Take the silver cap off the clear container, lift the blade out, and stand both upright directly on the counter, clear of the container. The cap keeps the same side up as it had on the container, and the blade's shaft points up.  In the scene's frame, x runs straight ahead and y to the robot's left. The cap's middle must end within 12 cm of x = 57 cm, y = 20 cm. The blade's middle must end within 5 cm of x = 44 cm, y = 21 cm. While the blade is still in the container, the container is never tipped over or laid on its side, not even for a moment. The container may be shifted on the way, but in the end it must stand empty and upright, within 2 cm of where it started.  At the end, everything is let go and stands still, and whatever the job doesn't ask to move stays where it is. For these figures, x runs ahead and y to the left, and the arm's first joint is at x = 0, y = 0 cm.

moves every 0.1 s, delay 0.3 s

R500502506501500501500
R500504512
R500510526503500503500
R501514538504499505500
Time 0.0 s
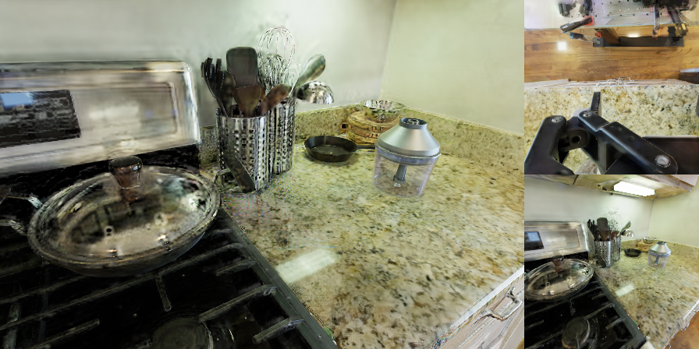C527 R592499316528594482413517454087e650426238

R503514538504499505500
R505515541504499505500
R505515544505498505500
R504516547506498505500
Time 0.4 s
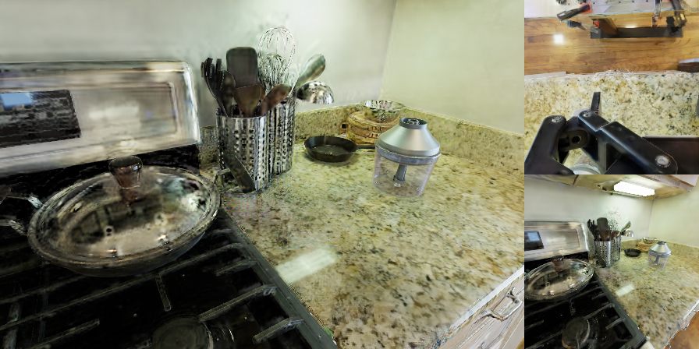C527 R591502322525596485412515455087e649426240

R504513537505498504500
R504513538504498504500
R504514540505498504500
R504515546506498505500
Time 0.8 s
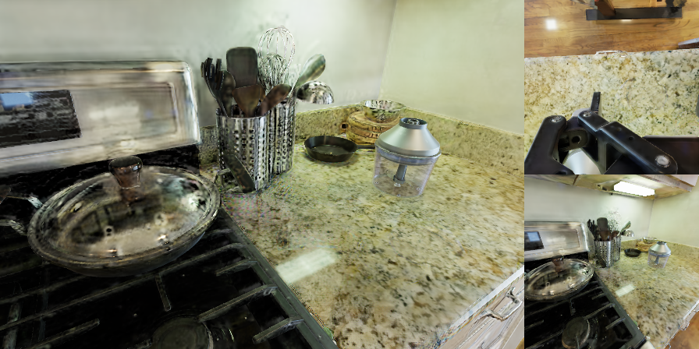C527 R591506334519598489411512455087e647425244

R505513537505498503500
R505513538504498504500
R504514541505497504500
R503515547506497505500
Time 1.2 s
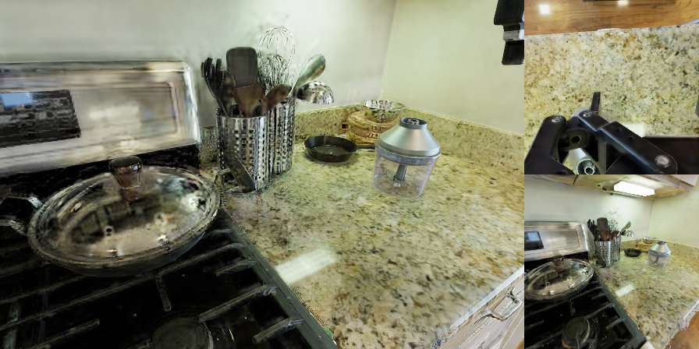C527 R591510345514599494411510456087e645424249

R504511538505498503500
R504512539504498503500
R503511542505498504500
R502512549506498505500
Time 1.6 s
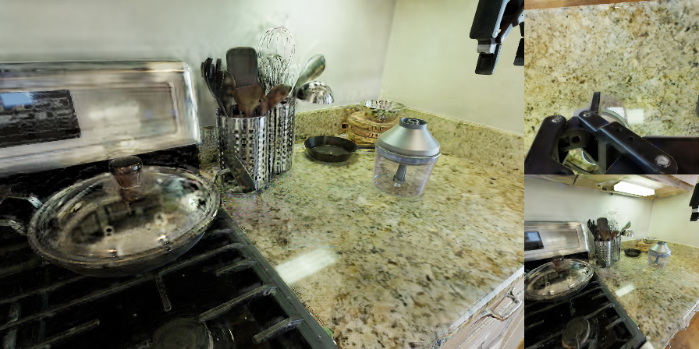C527 R591515356509600499411507455087e644423254

R503509540504498504500
R502511541504498504500
R500511544505498505500
R499512547505498506500
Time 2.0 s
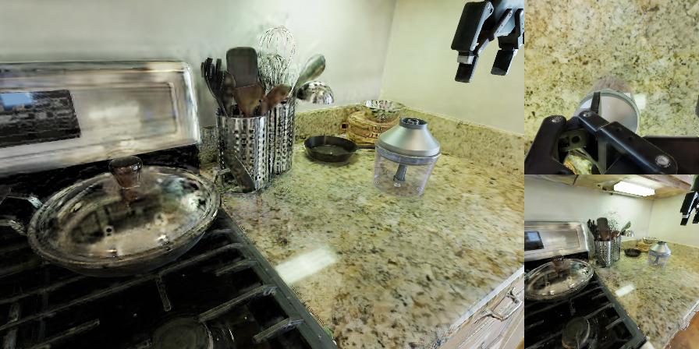C527 R592519367504600504411505455087e642423260

R500510539504498505500
R500509536503498505500
R499507532503498504500
R498505529503498504500
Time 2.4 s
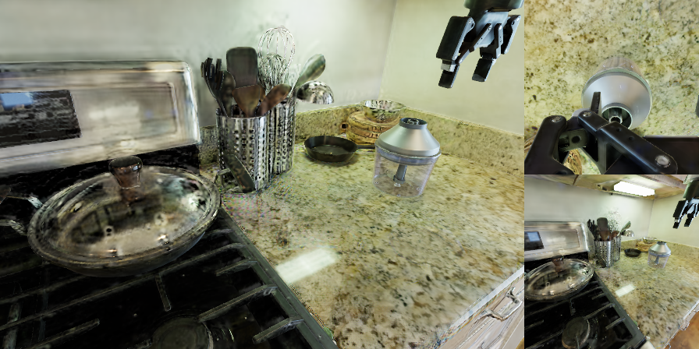C527 R592523378500600509411504455087e640423267

R498504526503498504500
R499503523502498504500
R500502520502499503500
R500500515
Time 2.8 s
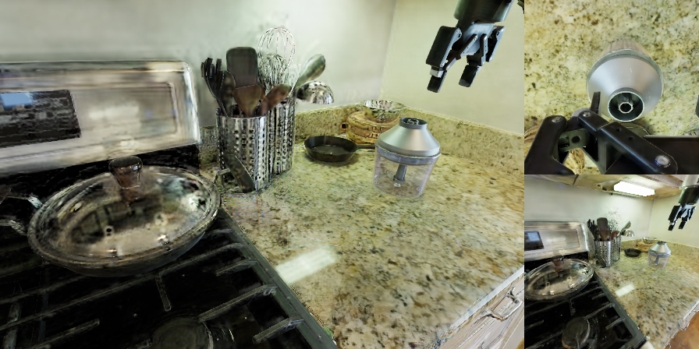C527 R592527386497599512411502454087e638424272

R500500513
R499500513501498502500
R500500514501498503500
R500501516502498503500
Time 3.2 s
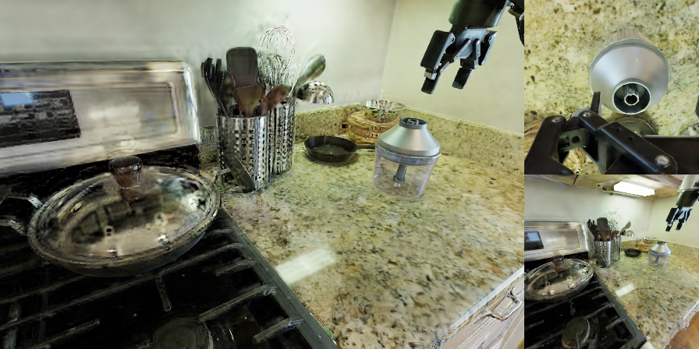C527 R592528390495599513411501454087e637425275

R501500514501499502500
R501500511
R500498508
R500497507
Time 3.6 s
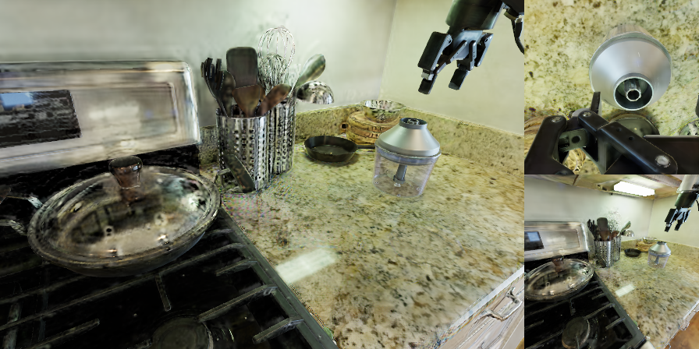C527 R592529392493599514411501454087e636425277

R500497506
R500497505
R501498505
R501499503
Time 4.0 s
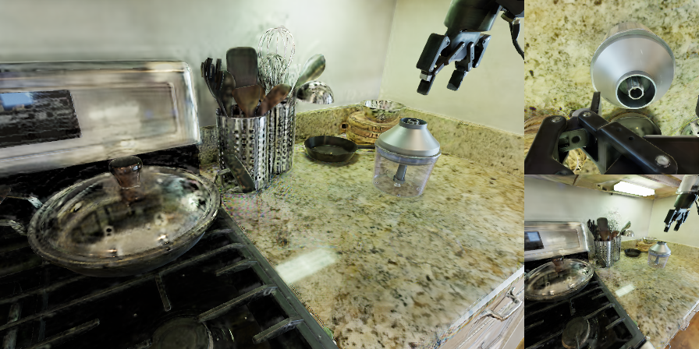C527 R592529394493599514411501454087e636426278

hold
hold
hold
hold
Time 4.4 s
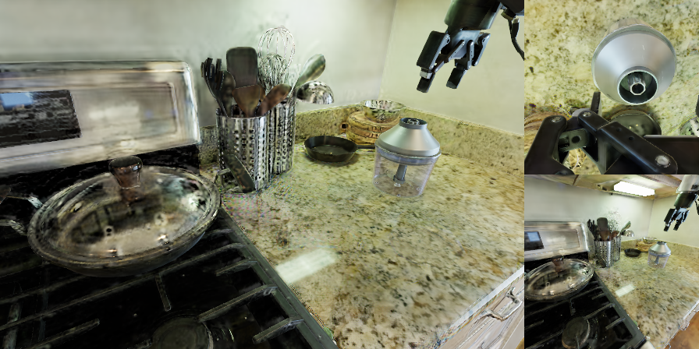C527 R592529395492599515412500453087e636426279

R498503502
R496507504
R493517510
R489525516
R488531518
R487531517
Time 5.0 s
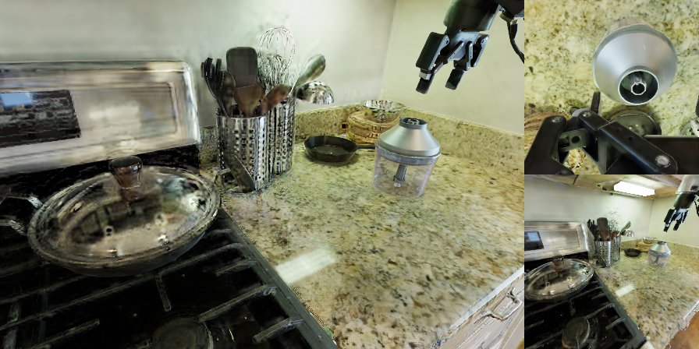C527 R592529395492599514412500453087e636426280

R488528514
R489519509
R491514505
R493511502
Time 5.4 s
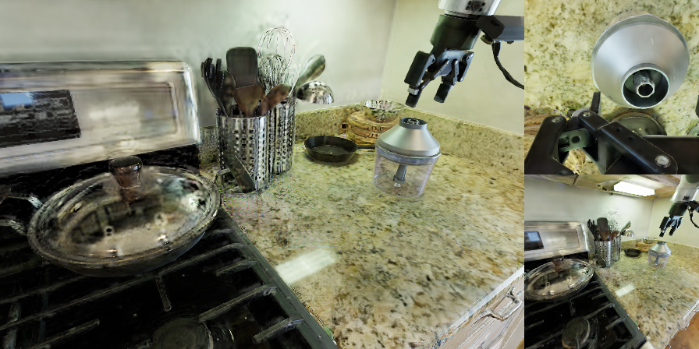C527 R590538400492599514412500453087e633428286

R494509501
R494509500
R495509499
R495509499
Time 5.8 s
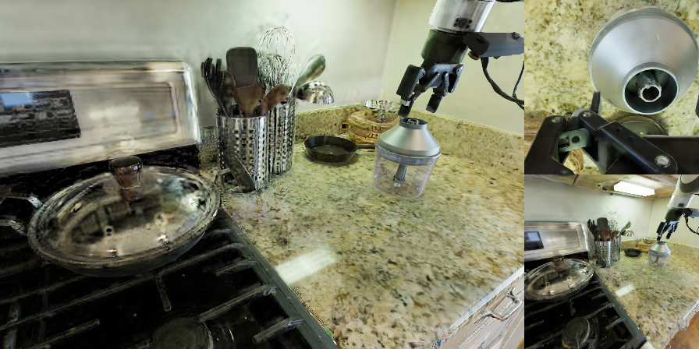C527 R589543402492599514412500453087e632430291

R495509498
R495508498
R495505497
R495503497
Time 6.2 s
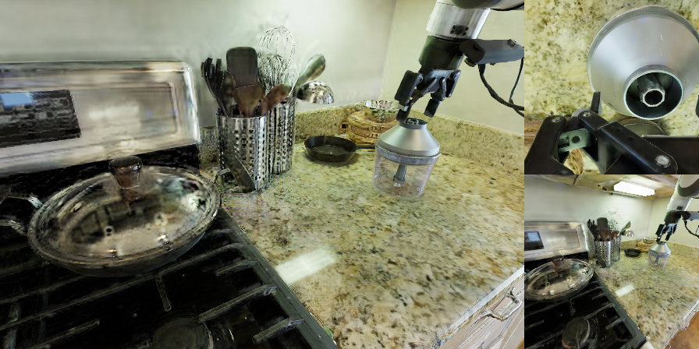C527 R589546403492599514412500453087e631431292

R495501496
R496500496
R496500496
R496500496
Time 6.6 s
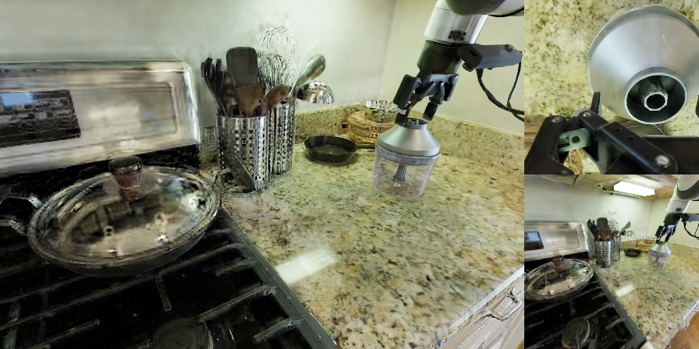C527 R589548403492599514412500453087e631431293

R496500496
R498500496
R499500497
R501500498
R501499498
R501499499
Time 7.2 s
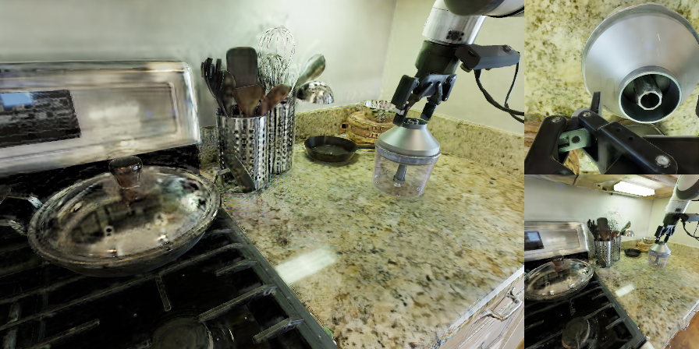C527 R587548402492599514412500453087e630431293

R501498499
R501498499
R501498499
R501498499
R501499499
hold
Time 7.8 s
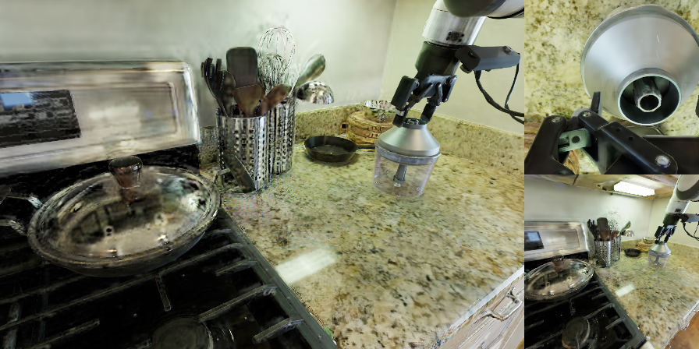C527 R587548402492599514412500453087e630431293

hold
hold
hold
hold
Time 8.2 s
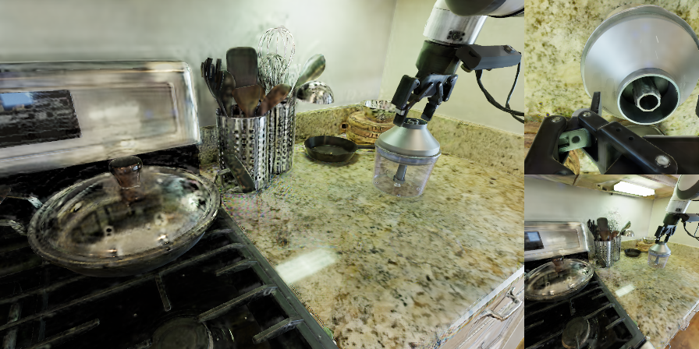C527 R588548402492599514412500453087e631431293

R500500500500500500460
R500500500500500500460
R500500500500500500460
R500500500500500500460
R500500500500500500460
R500502499500500500460
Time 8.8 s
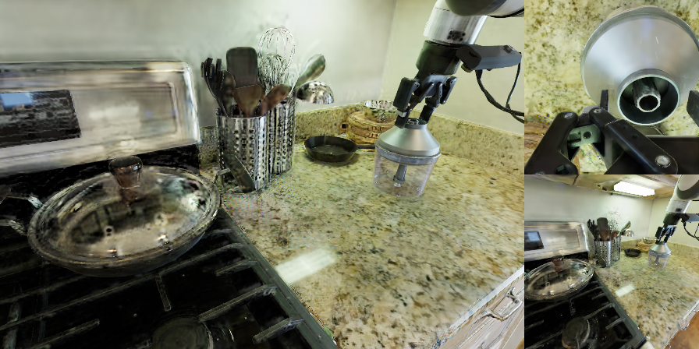C527 R588548402492599514412500453070e631431293

R500503500500500500460
R500503500500500500460
R500503500
R500503500
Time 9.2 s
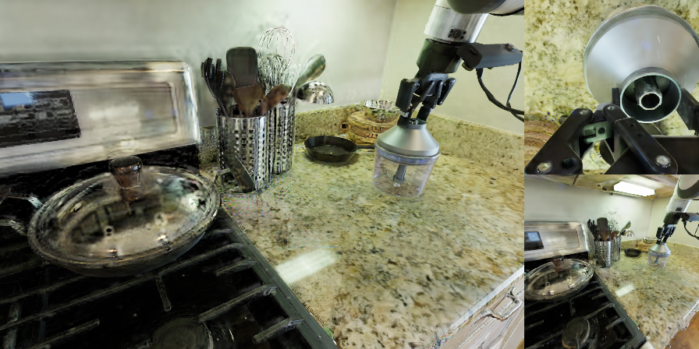C527 R588547402492599515412500453056e631431292

R500503500
R500503500
R501499498
R502495496
R502486496
R502476496
R501465498
R500455500
R500455502
R499459503
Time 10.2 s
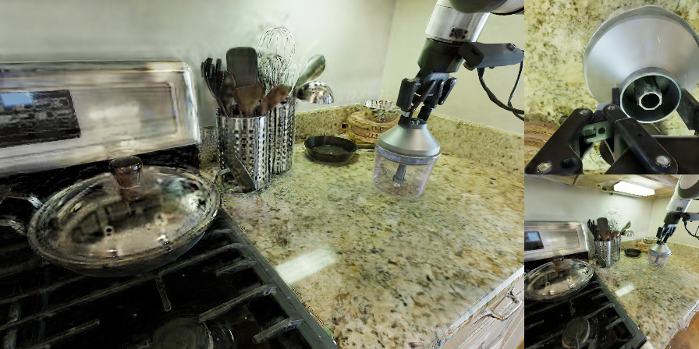C527 R588546401492599515412500453056e631430291

R500470503
R500479503
R500485503
R500487503
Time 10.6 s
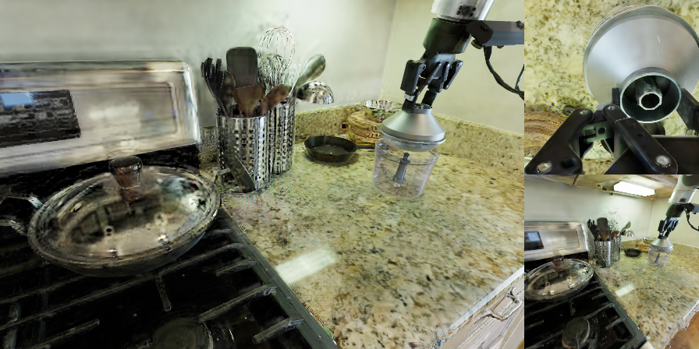C527 R588538401491598515412500453056e632429288

R500487503
R500488504
R500491503
R501495501
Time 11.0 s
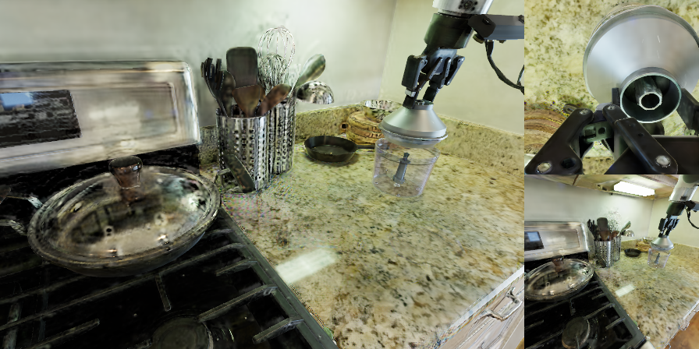C527 R588536401492598515412500453056e633429287

R502498500
hold
R502501500
hold
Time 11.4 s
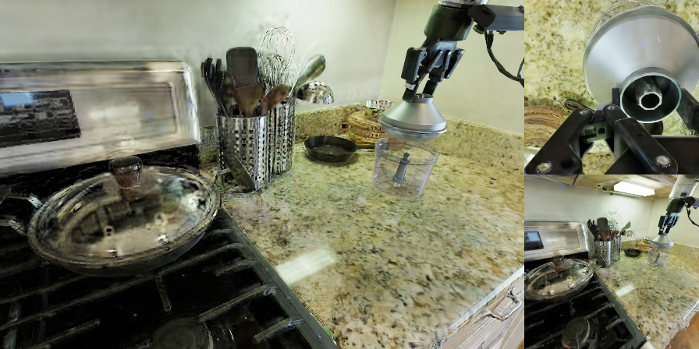C527 R587533402492599515412499453056e633428287

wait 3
R496501497
R491501493
R478501485
R467501478
R471501479
R468500476
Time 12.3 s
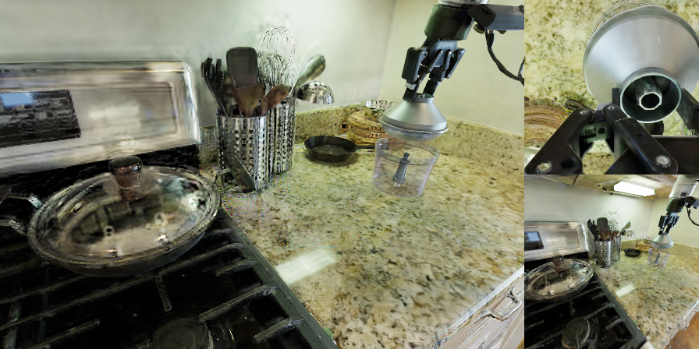C527 R587533402492599515411500454056e633428286

R467499475
R465499473
R461500471
R460500470
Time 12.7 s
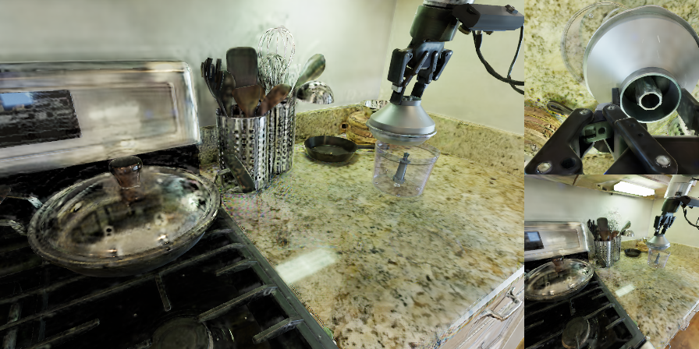C527 R578533396492599514412500453056e631428285

R460500471
R461505472
R461509472
R462512474
